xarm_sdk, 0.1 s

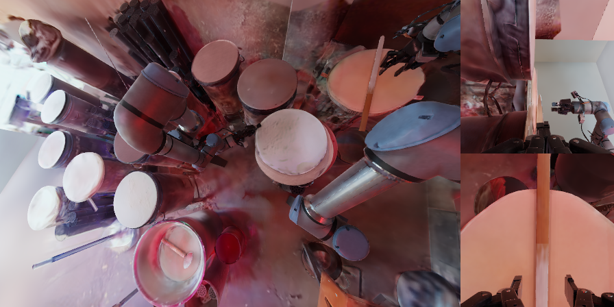R 765 -357 925, 0 0 -100, -18 98 0, 53. L 326 83 838, 82 -58 0, 1 1 100, 1. Camera 46 -82 1595, 6 30 -95, 48 -84 -24
right.set_servo_cartesian([765.2, -357.1, 924.8, 180.0, 0.3, -169.8])
right.set_gripper_position(514)
left.set_servo_cartesian([326.1, 83.0, 837.7, 90.3, 0.9, 54.8])
left.set_gripper_position(10)

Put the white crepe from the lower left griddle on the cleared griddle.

right.set_servo_cartesian([765.1, -357.0, 924.9, 180.0, 0.3, -169.8])
right.set_gripper_position(508)
left.set_servo_cartesian([325.9, 84.0, 818.8, 90.3, 0.9, 54.9])
left.set_gripper_position(3)
